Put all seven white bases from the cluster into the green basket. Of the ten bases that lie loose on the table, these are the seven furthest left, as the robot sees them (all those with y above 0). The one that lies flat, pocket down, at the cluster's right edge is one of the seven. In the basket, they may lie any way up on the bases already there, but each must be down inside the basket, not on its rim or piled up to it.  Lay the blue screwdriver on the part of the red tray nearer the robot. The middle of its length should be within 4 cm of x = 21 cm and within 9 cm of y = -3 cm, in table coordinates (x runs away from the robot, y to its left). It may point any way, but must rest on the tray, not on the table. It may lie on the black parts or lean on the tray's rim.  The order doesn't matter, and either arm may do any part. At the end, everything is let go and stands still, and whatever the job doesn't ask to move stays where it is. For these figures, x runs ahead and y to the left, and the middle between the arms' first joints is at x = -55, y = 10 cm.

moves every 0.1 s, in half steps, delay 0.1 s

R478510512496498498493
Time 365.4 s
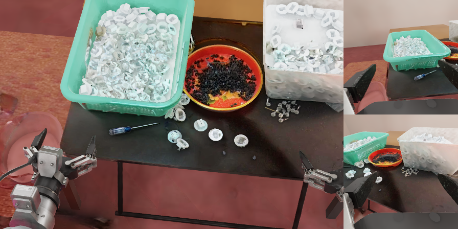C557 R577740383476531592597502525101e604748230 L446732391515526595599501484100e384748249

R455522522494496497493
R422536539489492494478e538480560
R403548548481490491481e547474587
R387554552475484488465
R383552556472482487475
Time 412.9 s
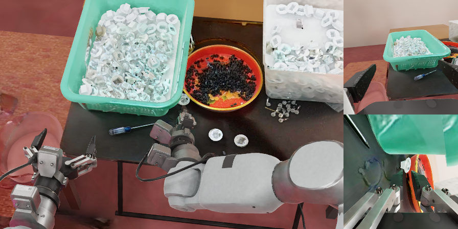C557 R505774428504542591535414538018e565677333 L446732391515526595599501484100e384748249

R501506507500500500495e507514499
R501508510500500500495e507516499
R504510513
R504508516
R499506514
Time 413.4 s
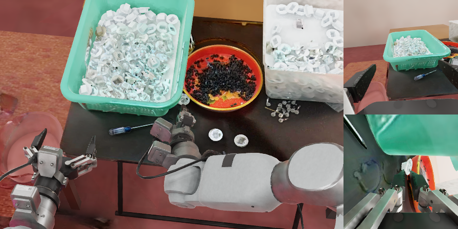C557 R506776431504541591535414538013e565679333 L446732391515526595599501484100e384748249

R500504508
R500504508
R501508510
R501510513
R502508509e507514499
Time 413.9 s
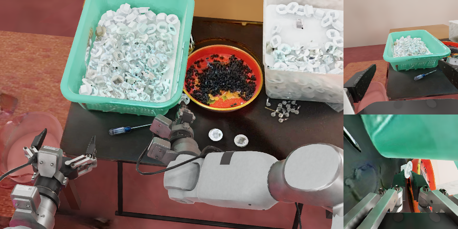C557 R505777433504541591535414538013e564680334 L446732391515526595599501484100e384748249

R501496504499500501487e511506498
R503490500499500501487
R503488500500500500493
R501496499
hold
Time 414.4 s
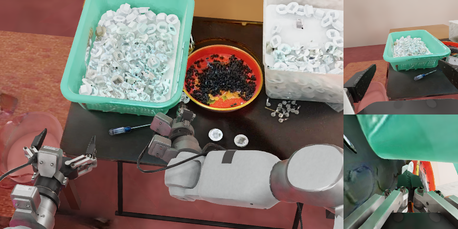C557 R505776434504542591535414538003e566680333 L446732391515526595599501484100e384748249

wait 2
R501488472
R501478445
R494460413494498505498
R492450396488498511498
R489420402482496516498
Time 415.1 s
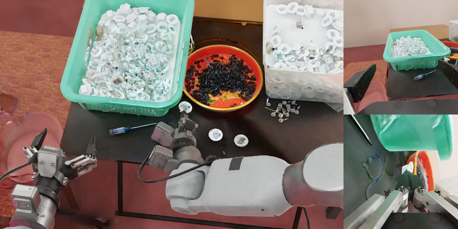C557 R506769419503545589538417541003e573673330 L446732391515526595599501484100e384748249

R485404410479494519498
R480378461479494522498
R472376499476494524498e533390448
R458396560479496525498e491414473
R448424600481496523498
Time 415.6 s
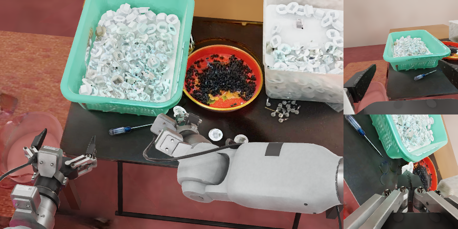C557 R499746411488564576549437560003e583656323 L446732391515526595599501484100e384748249

R445476618479498525498
R444500625479500525498
R453544608481500520498e423550546
R460560596485500516498e423564543
R481574569488502511498
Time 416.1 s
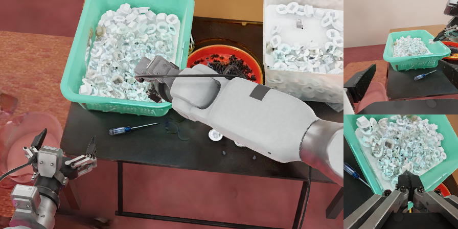C557 R484749435472573562556460572003e570659328 L446732391515526595599501484100e384748249

R491572549491502508498
R494558529494502505498
R496544520
R498522510500500500514
R501514501499500499512
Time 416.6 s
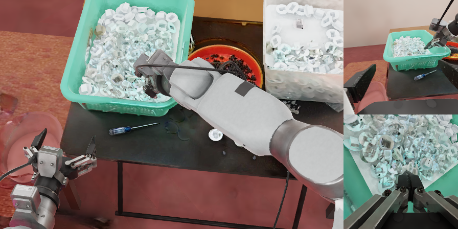C557 R481761442469574559559466574004e562670333 L446732391515526595599501484100e384748249

R506508500499500499509
Re506508500
Re506508500
hold
hold
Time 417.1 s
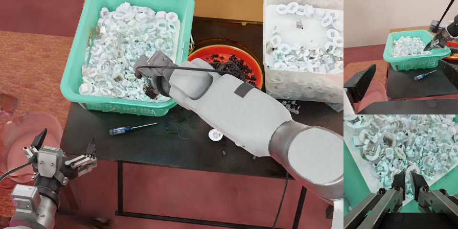C557 R482762442470575559558466574013e562671333 L446732391515526595599501484100e383747249

hold
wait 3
R509478489 L509520513497510503494
R521456478501502501500 L517540525494522505494
R548432461504508507509 L515558537491532508486e432426535
R565428440504512513509 L515562540488540511489e427412548
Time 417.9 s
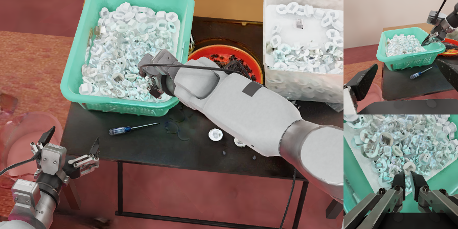C557 R488755439470574561561466571015e572667329 L451738394529529591595502469093e379742253

R583440424505516517519 L507560540488540514483
R584448417506516521514 L507554540487540512488
R589460413506518524521 L507552537488540511482
R591462416507522526514 L504550540490540512488e490462575
R593468415507524526513 L505550538490540512483e501468584
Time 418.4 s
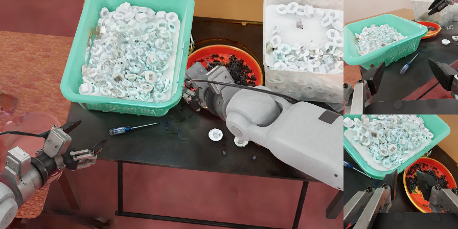C557 R513742422470564571579475556043e603664311 L457752401558542570575505434068e371729268

R593470415507524526507e614546390 L504548540488540514488
R597474416507522526500e603556381 L508550541488540511483
R598478418506522527500 L511550544488542508488
R595482423505520523500 L511556544488538508484
R589484429505518520500 L508556547490534509489
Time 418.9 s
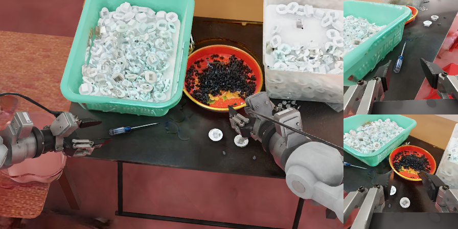C557 R540735403473553580593492536050e626674283 L462765408576553538543503410046e378726290

R579488441505514514500 L507546537491522508491
R566492450504510510500e527538402 L503534533494512505495
R544494465502506509500e516530428 L499518517497506503500
R532498473500504506500 L498508507
R513498488 L497502503
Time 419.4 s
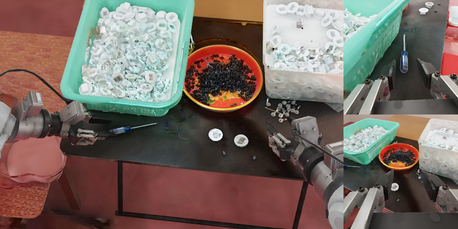C557 R556733393476549584596499528050e634681261 L464772413577558527532501405036e387724304

R503498497
R497496500
R497498500
R497498500
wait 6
L504502502
L510504502
L514506503
L513508505
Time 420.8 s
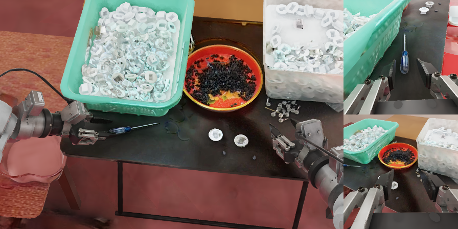C557 R556733392476549584596499527050e634681259 L465772413577558526532501405036e388724305

L513508505
L511508506
L511508506
L507506505
L506506503
